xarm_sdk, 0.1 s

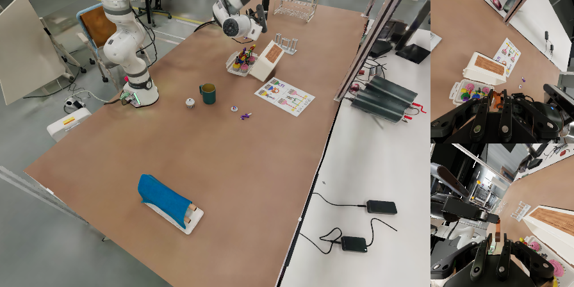R 432 -2 300, -3 94 -34, 50 -28 -82, 34. L 463 35 320, 28 -40 -87, 32 -82 48, 29. Camera 861 -1148 858, -32 50 -81, 86 50 -3
right.set_servo_cartesian([432.3, -1.6, 299.9, -112.7, -27.3, 12.7])
right.set_gripper_position(325)
left.set_servo_cartesian([463.4, 34.6, 320.5, 151.2, -5.8, 24.2])
left.set_gripper_position(283)

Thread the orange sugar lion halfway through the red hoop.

right.set_servo_cartesian([428.6, -3.5, 299.2, -112.9, -26.9, 12.4])
right.set_gripper_position(123)
left.set_servo_cartesian([463.4, 34.5, 320.5, 151.2, -5.8, 24.3])
left.set_gripper_position(275)
